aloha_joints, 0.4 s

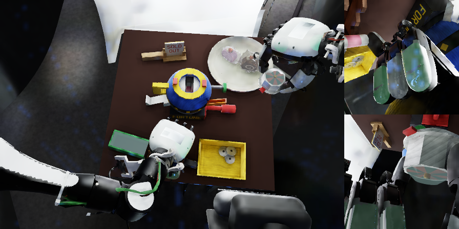R joints 9 -49 74 42 -44 -111, 453 -192 191, -49 52 -70, -74 -67 1, 44, tips 45 106 70, 47 37 75, 21 76 6, 35 74 -10, 48 73 -25. L joints 38 -73 25 102 69 -45, 286 19 42, -12 -47 -88, 98 -22 -2, 34, tips 31 -100 73, 31 -39 76, 20 -73 13, 36 -71 1, 49 -73 -16. Camera 131 19 767, 35 3 -94, 7 -100 0
[0.657, -1.267, 0.445, 1.775, 1.196, -0.787, 0.35, 0.031, -0.100, 0.073, 0.031, -0.039, 0.076, 0.020, -0.073, 0.013, 0.036, -0.071, 0.001, 0.049, -0.073, -0.016, 0.149, -0.851, 1.290, 0.727, -0.768, -1.946, 0.47, 0.045, 0.106, 0.070, 0.047, 0.037, 0.075, 0.021, 0.076, 0.006, 0.035, 0.074, -0.010, 0.048, 0.073, -0.025]

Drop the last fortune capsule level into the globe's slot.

[0.204, -1.201, 0.417, 1.341, 1.251, -0.508, 0.20, 0.031, -0.100, 0.073, 0.031, -0.039, 0.076, 0.020, -0.073, 0.013, 0.036, -0.071, 0.001, 0.049, -0.073, -0.016, 0.149, -0.851, 1.290, 0.727, -0.768, -1.946, 0.25, 0.045, 0.106, 0.070, 0.047, 0.037, 0.075, 0.021, 0.076, 0.006, 0.035, 0.074, -0.010, 0.048, 0.073, -0.025]
